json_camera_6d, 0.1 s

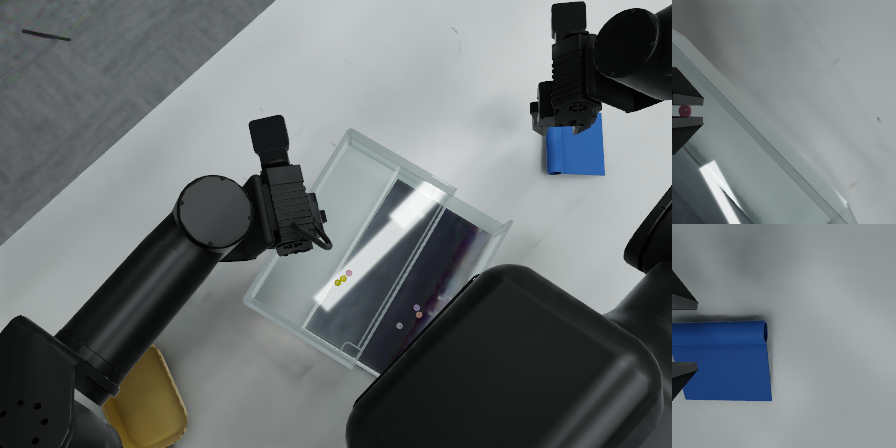R 357 -158 980, 25 17 95, 97 -1 -26, 40. L -58 12 905, 0 16 99, 97 -23 4, 9. Camera 1030, 0 -16 -99
{"right": {"position": [0.357, -0.158, 0.980], "rotation": [0.035, -0.986, 0.162, 0.967, -0.007, -0.255], "gripper": 0.040}, "left": {"position": [-0.058, 0.012, 0.905], "rotation": [-0.232, -0.960, 0.156, 0.973, -0.229, 0.036], "gripper": 0.009}}

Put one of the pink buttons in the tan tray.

{"right": {"position": [0.357, -0.158, 0.980], "rotation": [0.036, -0.986, 0.161, 0.967, -0.006, -0.255], "gripper": 0.040}, "left": {"position": [-0.081, 0.032, 0.902], "rotation": [-0.181, -0.971, 0.158, 0.984, -0.179, 0.027], "gripper": 0.000}}
